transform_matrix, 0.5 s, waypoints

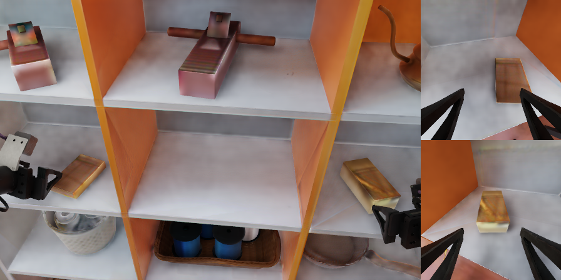R 383 -395 52, 90 30 -32, 31 -95 -2, 90. L 417 389 58, 82 -25 -51, -29 -96 2, 90. Camera -132 -48 617, 78 7 -62, 8 -100 0
right matrix: 0.310 0.309 0.899 0.383 0.085 -0.951 0.298 -0.395 0.947 -0.017 -0.321 0.052; gripper: 0.090
left matrix: 0.495 -0.286 0.820 0.417 -0.131 -0.958 -0.255 0.389 0.859 0.018 -0.512 0.058; gripper: 0.090

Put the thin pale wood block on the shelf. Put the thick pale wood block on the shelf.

right matrix: 0.323 0.301 0.897 0.383 0.088 -0.953 0.289 -0.395 0.942 -0.014 -0.334 0.052
left matrix: 0.500 -0.282 0.819 0.420 -0.133 -0.959 -0.249 0.350 0.856 0.015 -0.517 0.062
